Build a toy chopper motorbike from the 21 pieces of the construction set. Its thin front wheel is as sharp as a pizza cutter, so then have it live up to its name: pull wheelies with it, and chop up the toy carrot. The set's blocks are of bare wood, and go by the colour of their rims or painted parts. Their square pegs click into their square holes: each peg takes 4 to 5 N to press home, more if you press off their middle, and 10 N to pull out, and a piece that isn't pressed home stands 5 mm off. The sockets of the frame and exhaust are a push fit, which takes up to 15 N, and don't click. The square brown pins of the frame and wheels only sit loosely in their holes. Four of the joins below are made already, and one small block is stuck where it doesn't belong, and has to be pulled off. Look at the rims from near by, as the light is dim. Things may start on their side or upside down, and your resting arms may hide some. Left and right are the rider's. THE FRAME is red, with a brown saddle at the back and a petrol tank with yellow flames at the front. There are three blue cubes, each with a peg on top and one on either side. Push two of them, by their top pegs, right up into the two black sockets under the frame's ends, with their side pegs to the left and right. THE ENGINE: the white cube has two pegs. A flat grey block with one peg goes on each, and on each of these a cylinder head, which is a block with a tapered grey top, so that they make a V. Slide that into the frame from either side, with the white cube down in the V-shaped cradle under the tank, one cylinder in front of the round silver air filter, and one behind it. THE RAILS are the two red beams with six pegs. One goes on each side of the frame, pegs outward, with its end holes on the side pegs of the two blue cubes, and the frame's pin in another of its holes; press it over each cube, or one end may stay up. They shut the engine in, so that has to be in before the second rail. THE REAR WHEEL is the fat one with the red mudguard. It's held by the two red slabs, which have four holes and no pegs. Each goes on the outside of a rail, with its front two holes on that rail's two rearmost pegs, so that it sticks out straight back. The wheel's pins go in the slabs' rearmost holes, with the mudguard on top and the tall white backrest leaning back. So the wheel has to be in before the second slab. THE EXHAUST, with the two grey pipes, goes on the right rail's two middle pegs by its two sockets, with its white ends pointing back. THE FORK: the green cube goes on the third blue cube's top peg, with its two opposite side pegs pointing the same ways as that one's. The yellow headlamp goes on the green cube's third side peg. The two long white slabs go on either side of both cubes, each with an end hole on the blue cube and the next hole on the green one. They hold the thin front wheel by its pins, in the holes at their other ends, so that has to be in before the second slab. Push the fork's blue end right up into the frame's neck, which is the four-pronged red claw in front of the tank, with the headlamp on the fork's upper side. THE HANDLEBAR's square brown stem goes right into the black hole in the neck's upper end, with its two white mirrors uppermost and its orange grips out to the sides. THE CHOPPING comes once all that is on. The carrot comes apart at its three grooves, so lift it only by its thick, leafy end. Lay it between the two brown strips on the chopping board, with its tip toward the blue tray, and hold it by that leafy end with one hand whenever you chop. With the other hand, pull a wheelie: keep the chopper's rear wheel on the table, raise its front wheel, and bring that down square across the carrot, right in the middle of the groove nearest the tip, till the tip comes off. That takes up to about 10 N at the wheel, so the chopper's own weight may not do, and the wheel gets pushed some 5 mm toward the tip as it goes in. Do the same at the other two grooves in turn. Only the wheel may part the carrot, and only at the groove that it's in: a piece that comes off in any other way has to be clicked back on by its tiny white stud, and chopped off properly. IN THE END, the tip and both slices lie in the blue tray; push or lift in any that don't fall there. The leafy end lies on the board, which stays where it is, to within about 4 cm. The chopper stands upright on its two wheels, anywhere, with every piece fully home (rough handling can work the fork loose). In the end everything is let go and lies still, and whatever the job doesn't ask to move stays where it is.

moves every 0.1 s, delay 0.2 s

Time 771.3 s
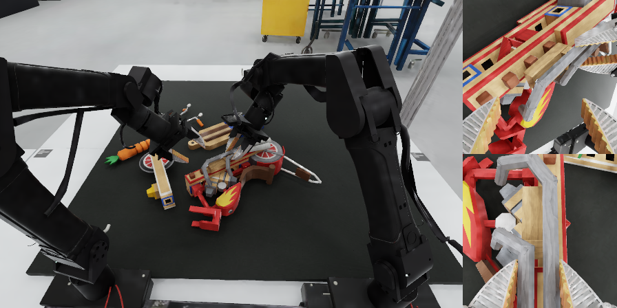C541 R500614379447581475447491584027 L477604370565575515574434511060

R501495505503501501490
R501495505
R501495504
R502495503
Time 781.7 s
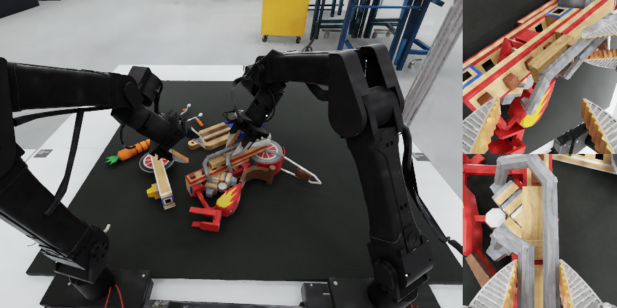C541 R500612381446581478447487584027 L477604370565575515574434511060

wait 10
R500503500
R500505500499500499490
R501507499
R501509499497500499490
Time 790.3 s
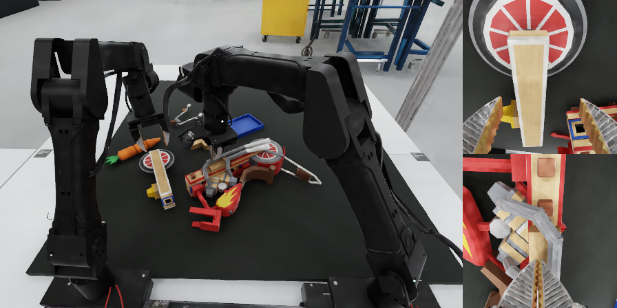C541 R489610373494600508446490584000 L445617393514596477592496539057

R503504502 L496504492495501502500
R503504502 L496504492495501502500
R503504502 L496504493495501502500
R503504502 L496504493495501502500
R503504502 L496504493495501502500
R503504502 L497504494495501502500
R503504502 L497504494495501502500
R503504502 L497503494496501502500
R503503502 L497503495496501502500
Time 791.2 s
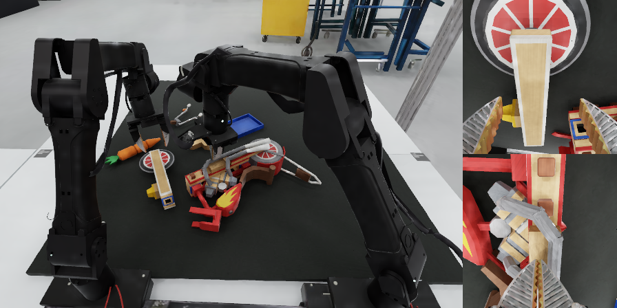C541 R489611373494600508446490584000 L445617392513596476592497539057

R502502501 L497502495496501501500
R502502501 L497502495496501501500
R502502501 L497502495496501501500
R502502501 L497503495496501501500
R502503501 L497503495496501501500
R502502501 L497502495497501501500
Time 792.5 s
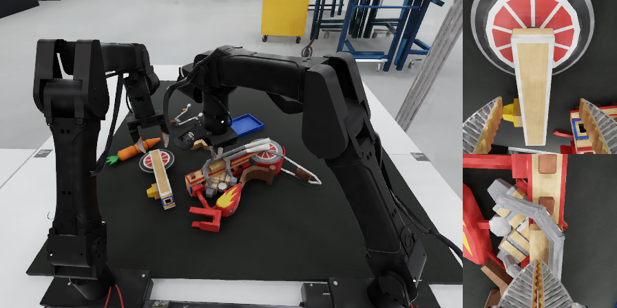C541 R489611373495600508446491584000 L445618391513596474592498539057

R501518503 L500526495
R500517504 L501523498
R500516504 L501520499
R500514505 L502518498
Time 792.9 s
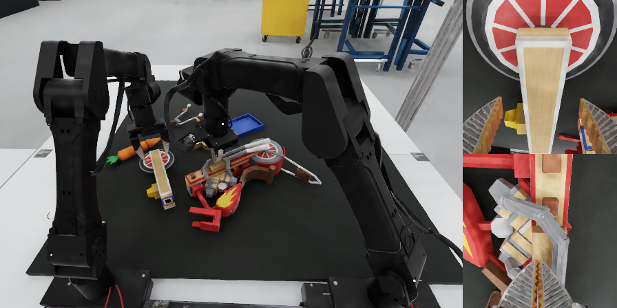C541 R490613372496600507446492584000 L444624389512595471592500539057

R500513505501501501500 L501516498
R500512504 L502515497
R500510503 L501515497
R499507503 L502515497
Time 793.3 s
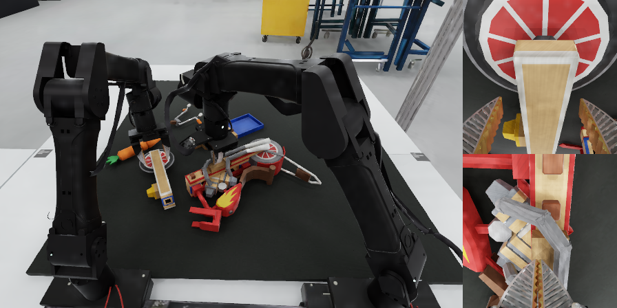C541 R490615372496600507446492584000 L444627388512595472592499539057

R499506503 L501512497
R500506503 L501509498
R500506503 L501507498
R500506503 L501507497
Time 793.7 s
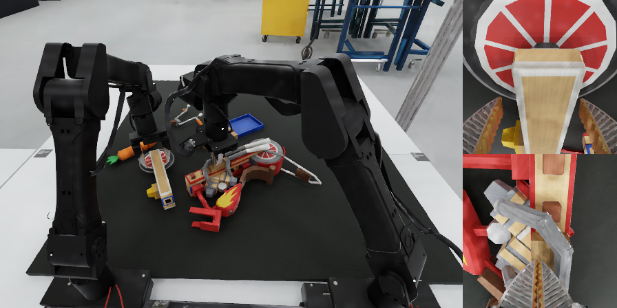C541 R490616373496600507446492584000 L444629388513595472592499539057

R500506502 L501507497
R500506502 L501507496
R500506502 L501507496
R500506503 L501507496
R501506502 L501506496
R500505502 L501506496
R500504502 L501506496
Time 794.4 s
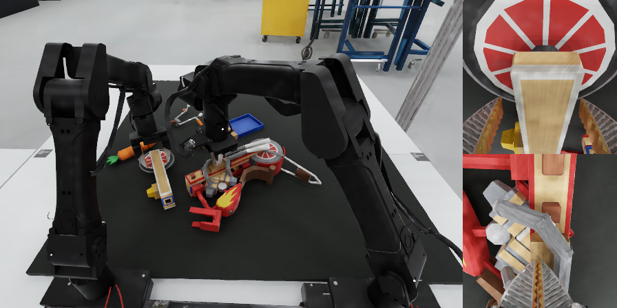C541 R489616373495600507446491584000 L444629389513595473592499539057

R500503502 L501506496
R500503502 L501506496
R500503502 L501505498
R500503502 L502503499
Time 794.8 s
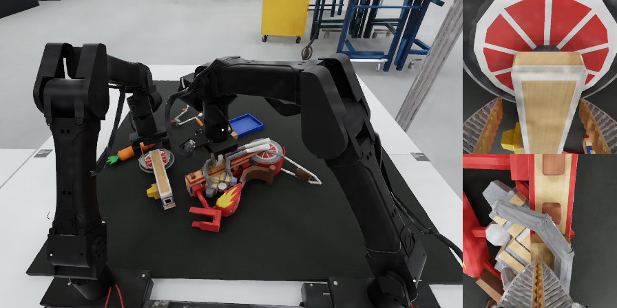C541 R490617373495600507446491584000 L444630388512595472592500539057

R500503502 L502502500
R500503502 L502501499
R500503502
R500503502
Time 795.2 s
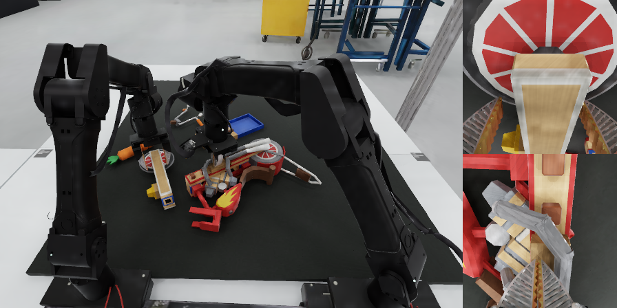C541 R489617373495600507446491584000 L444631388512595472592500538057

R500502501
hold
hold
hold
hold
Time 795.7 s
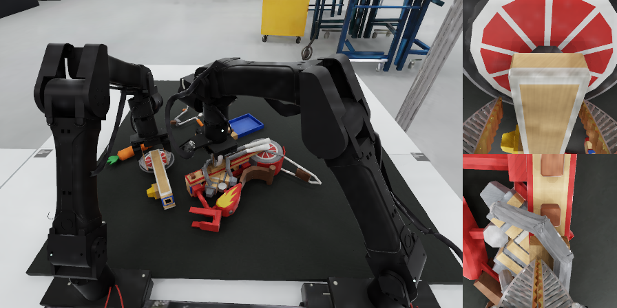C541 R489617373495600508446491584000 L445631388511595472592500538057

hold
hold
R501501501
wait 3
R500506501
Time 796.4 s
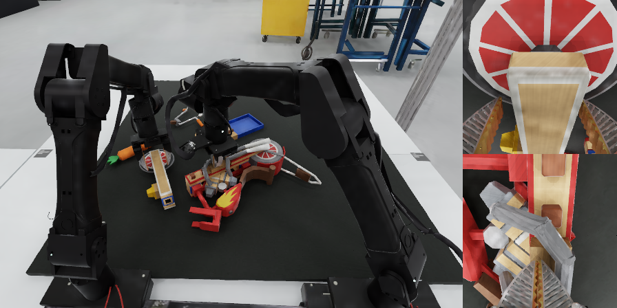C541 R489618373495600507446491584000 L445631388511595472592500539057

R501507501
R500507501
R501508501
R502510499
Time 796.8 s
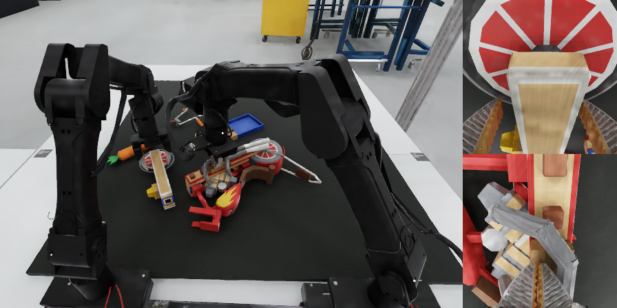C541 R489619373495600508446490584000 L445631388511595472592500539057

R504513498
R507516496498500497500
R508518496498500496500
R508521496498500496500
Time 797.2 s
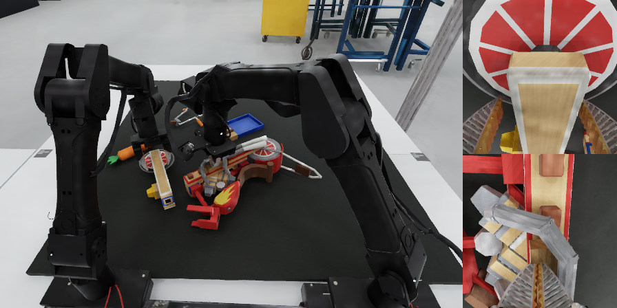C541 R488619374492599510447487584000 L445631388511595472592500539057

R508523496497500495500
R508525496497500495500
R508527496496500494500
R508530495496500494500
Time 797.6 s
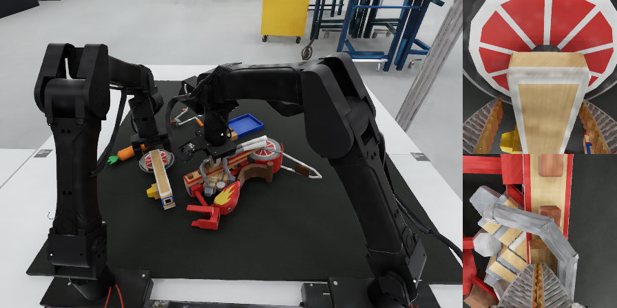C541 R488619374490599511447485583000 L445631388511595472592500539057

R508531495496500494500
R508533495496500494500
R509535495496500494500
R509537495495500493500
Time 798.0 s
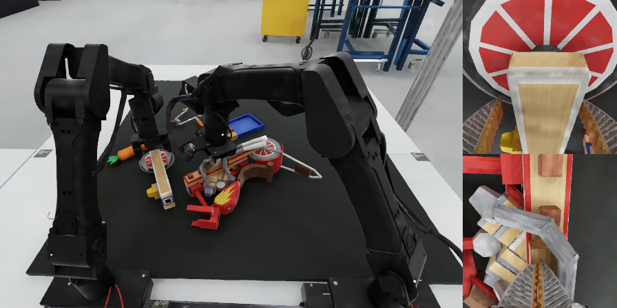C541 R488619374490599512447484583000 L445631388511595472592500539057

R509538495495500493500
R509538494495500492500
R509540494495500493500
R509541495495500492500
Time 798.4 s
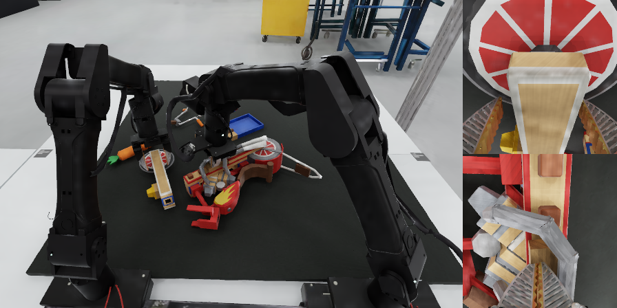C541 R488619374489599513447484583000 L445631388511595472592500539057

R508541495495500493500
R500500500500500500500
hold
R500501500
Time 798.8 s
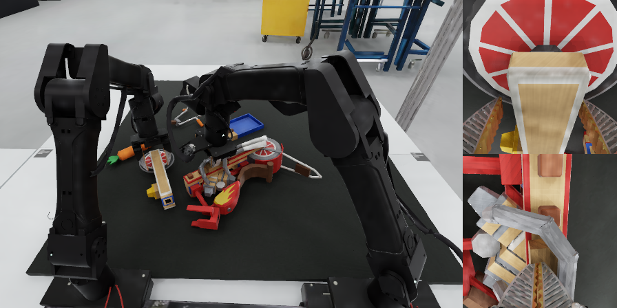C541 R488619374489599513447483583000 L445631388511595472592500539057

hold
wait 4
R499500500 L500500500500500500460
R499499500 L500500500500500500460
R500496500 L500497500500500500463
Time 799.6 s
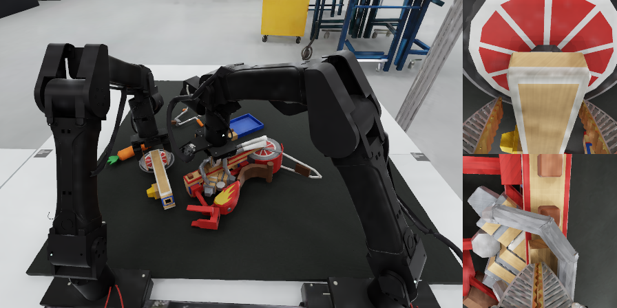C541 R488619374489599513447483583000 L445631388511595472592500539047

R500494500 L499494500500500500470
R500489500 L499484499500499500470
R500484500 L499475498500499500470
R500475497500502500500 L497468492501494501490
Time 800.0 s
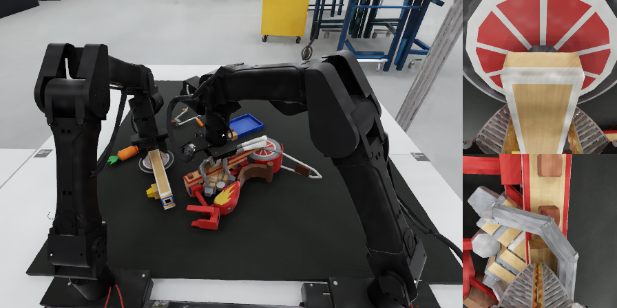C541 R488619374489599513447483583000 L445631388511595472592500538031

R500469493499504501500 L496463486501489501490
R500467474497513501500 L493464475503481501490
R499465458496521503500 L491471464503475500490
R498472437495531505500 L488480460503470500490
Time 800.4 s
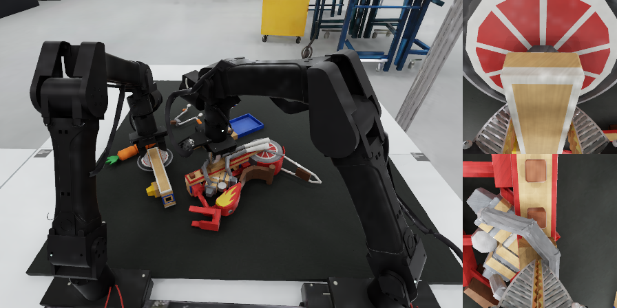C541 R488615374489599512451484586000 L444626385511596474590501544031

R499480422494538506500 L488486467505467499490
R500496423494542506500 L491489473507466498490
R496509434496543508500 L494490474508466497490
R494512456498536508500 L495490475509466496490
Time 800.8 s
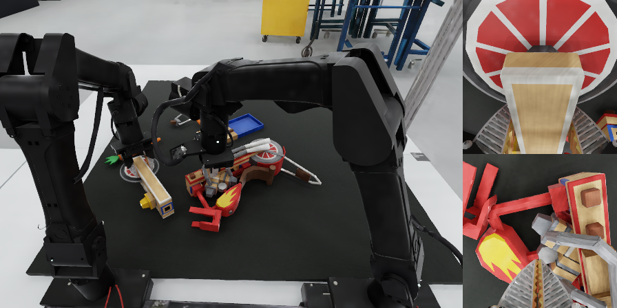C541 R488612354492599508474490596000 L439624371513596476577505563031

R492507473500529508500 L495490475509466495490
R488495491502519509500 L495490475509466495490
R489488499504512508500 L495491475508466494490
R491484502504506507500 L496493477507468494490
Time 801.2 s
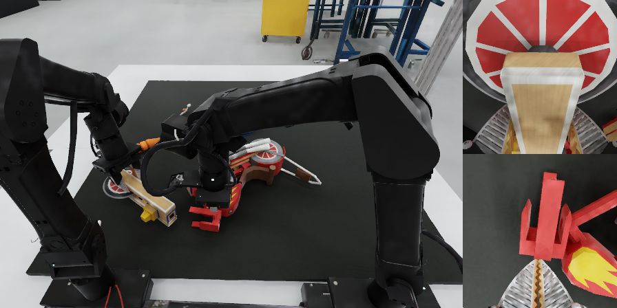C541 R489620337495600505505495600000 L435623359518597486554502584031

R494484501504503506500 L496495479507470494490
R495485500503501505500 L499499488506477494490
R495486500503500505500 L501502495506483494490
R495486500503500504500 L504503503506490495490
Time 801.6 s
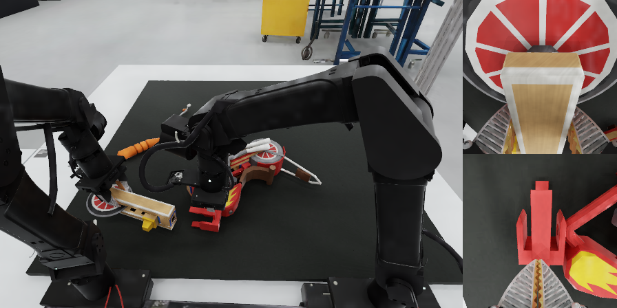C541 R488620338493599507514494599000 L431623347521598497524498597031

R496486499503499504500 L504502507506493495490
R496486499503499504500 L504497510506495495490
R496486499503499504500 L504494511506496496490
R496486499503499504500 L504494510506497496490
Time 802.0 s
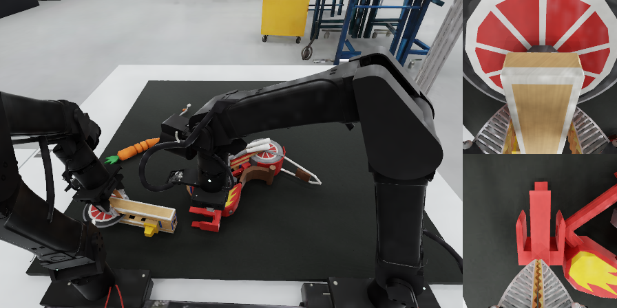C541 R488620338492599507514494599000 L431626345522598498517498598031

R496486499503499504500 L504493509505497496490
R496486499503499504500 L504493508505498496490
R496488499502499504500 L505493508505498495490
R497492500 L505493508505498495490
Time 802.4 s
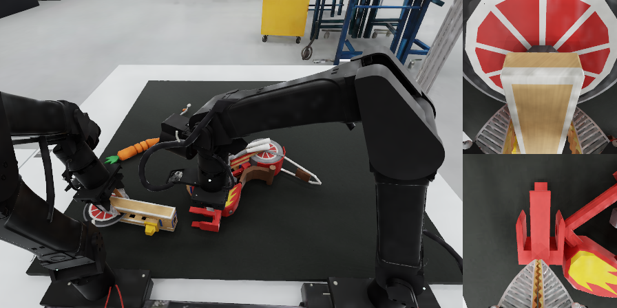C541 R488619338491599508514493599000 L431626346522598499516497599031

R499498500 L505493508505498495490
L504493508505498496490
L504494508505498496490
L503494507505498497490
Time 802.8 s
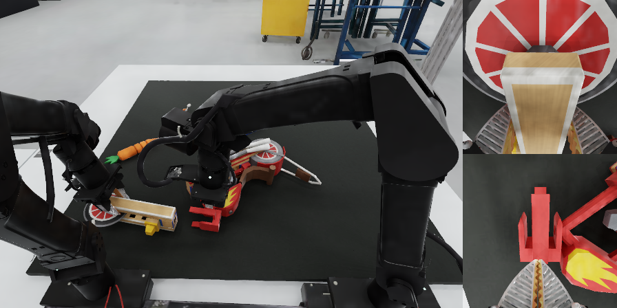C541 R487617338489599509514492599000 L431626346523597500516497599031

L503494507504498497490
L503494506504498497490
L502495506504498497490
L502495506503498497490
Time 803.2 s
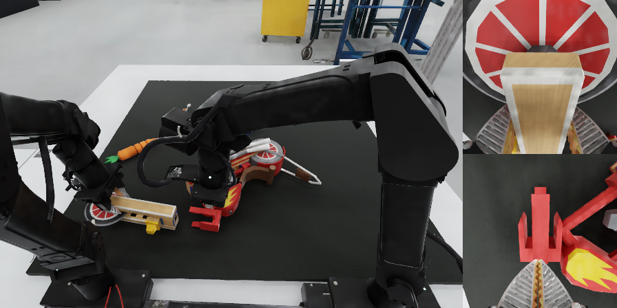C541 R487617338489599509514492599000 L432626346523597501516496599031

L502495506503498497490
L503495506503498497490
L503495506503498497490
L502495506503498497490
L502495506503498497490
L502495506503499497490
L502495506503499498490
L502495506503499498490
L502495506503499498490
L502495506503499497490
L502495506503499498490
L502495506503499498490
L502495506503499498490
L502495506503499498490
R499504501 L502495505503499498490
R499508501 L502495505503499498490
R499512502500500499500 L502495505503499498490
R498513502 L502495505503499498490
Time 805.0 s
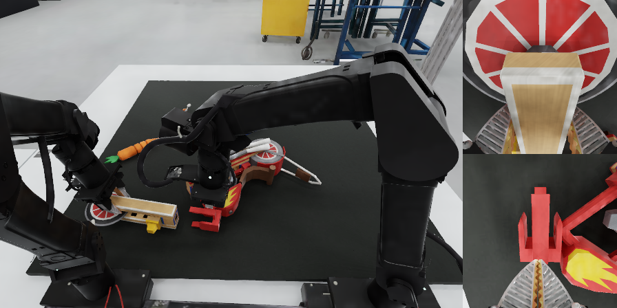C541 R487617338489599509514492599000 L432626346524597501515495599031

R498514503 L502495505503499498490
R498514502 L501496505503499499490
R499516502499500497500 L500497504
R499518502498500497500 L499498504
